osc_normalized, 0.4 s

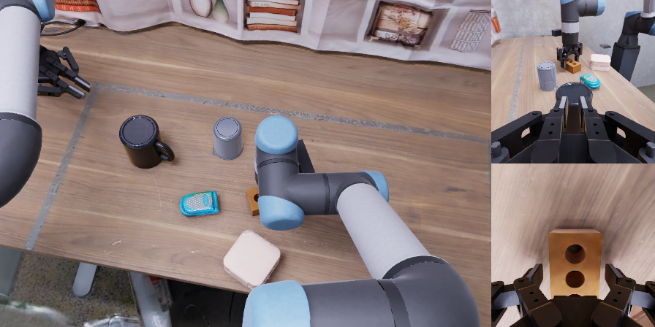R 517 -4 27, 0 0 -100, -90 -43 0, 76. L 632 443 188, -26 -90 -35, -96 28 0, 15. Camera 93 -21 1045, 44 8 -90, 17 -99 0

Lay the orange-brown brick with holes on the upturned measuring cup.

[0.000, -0.003, -0.003, 0.000, 0.000, 0.000, -0.69, 0.000, 0.000, 0.000, 0.000, 0.000, 0.000, 0.65]
